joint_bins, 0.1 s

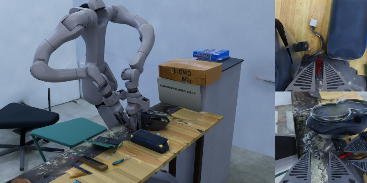R joints -125 -43 -16 -144 -6 -57 25, 234 -103 27, 31 37 -87, 82 -57 5, 56. L joints 9 -14 122 -74 -164 5 63, 320 -155 27, 8 5 -100, -21 -98 -7, 22. Camera 882 -1666 849, -33 88 -34, 94 35 0

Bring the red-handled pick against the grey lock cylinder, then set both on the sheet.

129 128 127 128 128 126 128 119 129 127 128 129 128 128 128 45
